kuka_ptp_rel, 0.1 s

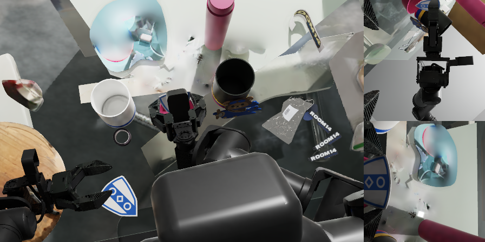R joints -8 -12 54 -90 -46 17 -56, 410 1 80, 72 0 -69, 0 -100 0, 85. L joints 1 45 -38 -63 57 -7 -86, 210 176 149, 2 -100 2, -70 0 71, 94. Camera 94 40 1275, 20 -4 -98, -18 -98 0

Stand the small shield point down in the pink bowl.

R: PTP_REL {A1 -0.06, A2 0.13, A3 0.08, A4 0.62, A5 0.12, A6 -0.43, A7 0.24}
R: GRIP(74.4)
L: GRIP(94.5)
